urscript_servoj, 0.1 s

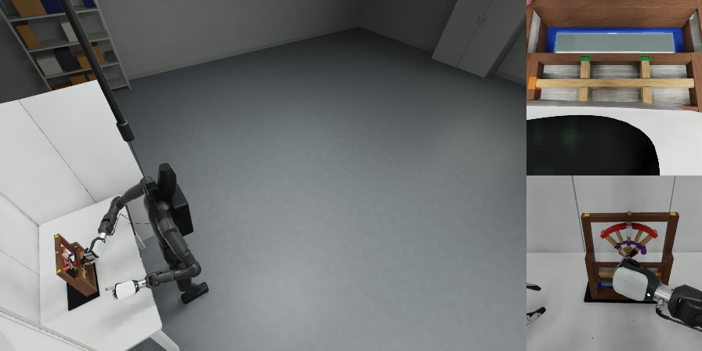R joints -45 -30 58 -8 -115 -6 6, 521 5 177, 85 -1 -52, 2 100 0, 21, tips -58 132 172, -53 177 166, -41 122 106, -58 127 97, -85 124 93. L joints 12 30 -2 -24 28 5 10, 404 264 171, 66 -61 -44, 69 26 67, 47, tips -5 118 188, -5 186 181, 5 124 115, 24 130 113, 45 130 116. Camera -29 1224 1692, -37 -59 -72, -84 53 0
servoj([-0.7780, -0.5215, 1.0163, -0.1318, -2.0022, -0.1090, 0.1034]) # right
rq_move(199) # right
set_thumb([-0.058, 0.132, 0.172]) # right
set_index([-0.053, 0.177, 0.166]) # right
set_middle([-0.041, 0.122, 0.106]) # right
set_ring([-0.058, 0.127, 0.097]) # right
set_little([-0.085, 0.124, 0.093]) # right
servoj([0.2032, 0.5277, -0.0422, -0.4274, 0.4946, 0.0823, 0.1765]) # left
rq_move(128) # left
set_thumb([-0.005, 0.118, 0.188]) # left
set_index([-0.005, 0.186, 0.181]) # left
set_middle([0.005, 0.124, 0.115]) # left
set_ring([0.024, 0.130, 0.113]) # left
set_little([0.045, 0.130, 0.116]) # left

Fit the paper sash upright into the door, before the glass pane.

servoj([-0.7786, -0.5186, 1.0150, -0.1291, -2.0067, -0.1019, 0.1012]) # right
rq_move(188) # right
set_index([-0.053, 0.176, 0.166]) # right
rq_move(120) # left
